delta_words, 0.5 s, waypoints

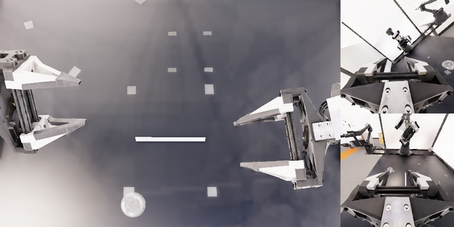R 115 601 119, -98 19 -9, -9 0 100, 60. L -141 532 164, 100 -7 -3, 3 72 -69, 60. Camera 798, 0 96 27, 100 1 0

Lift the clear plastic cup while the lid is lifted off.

R left 71 down 82 near 43 tipaway 1 ccw 5 tipright 6 L right 37 down 29 away 8 tipaway 47 ccw 5 tipright 5
